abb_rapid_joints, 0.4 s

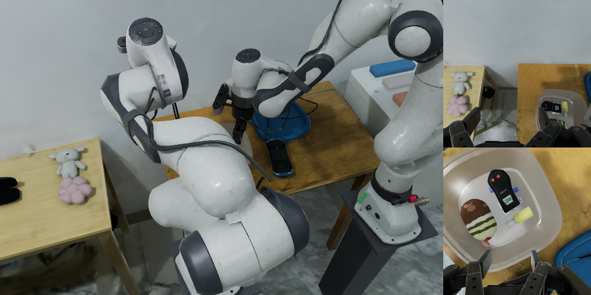R joints 8 9 41 -136 -13 144 3, 341 77 139, 5 0 -100, 82 -57 4, 62. L joints 5 -65 6 -162 1 126 7, 354 361 413, 50 0 -87, 2 -100 1, 87. Camera -513 416 1164, 61 -19 -77, -30 -95 0
T_ROB_R: MoveAbsJ [7.6,8.8,40.5,-136.4,-13.4,143.6,2.8], vmax, fine, tool0;
T_ROB_R: g_MoveTo 61.7;
T_ROB_L: MoveAbsJ [4.9,-64.5,5.5,-161.6,1.1,126.4,6.9], vmax, fine, tool0;
T_ROB_L: g_MoveTo 87.1;

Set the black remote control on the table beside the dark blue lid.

T_ROB_R: MoveAbsJ [11.9,23.6,39.2,-120.2,-21.9,137.6,-8.0], vmax, fine, tool0;
T_ROB_R: g_MoveTo 62.4;
T_ROB_L: g_MoveTo 87.8;
